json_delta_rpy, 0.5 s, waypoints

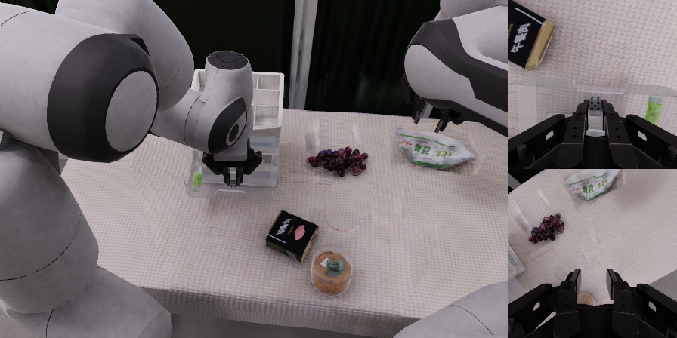R 395 -252 357, 15 -9 -99, -50 -87 0, 32. L 410 111 115, 0 0 -100, -12 99 0, 14. Camera -197 3 910, 62 6 -78, 10 -99 0

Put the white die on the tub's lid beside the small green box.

{"right": {"position": {"x": 0.0, "y": -0.1, "z": -0.1}, "rotation": {"roll": 0.0, "pitch": 0.0, "yaw": 0.1}, "grip": 0.38}, "left": {"position": {"x": -1.3, "y": 0.2, "z": 39.3}, "rotation": {"roll": 0.2, "pitch": 0.1, "yaw": 0.0}, "grip": 0.00}}
